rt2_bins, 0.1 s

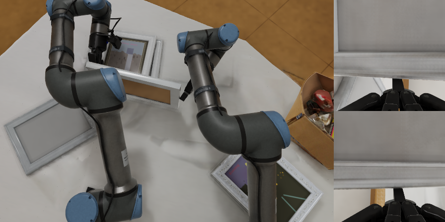R 509 29 168, -92 33 -21, 23 0 -97, 0. L 502 412 167, -96 -19 -22, -23 0 97, 1. Camera 125 -14 1148, 30 9 -95, 28 -96 0

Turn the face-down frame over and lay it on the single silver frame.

0 127 132 131 128 121 130 254 124 131 131 128 120 130 254
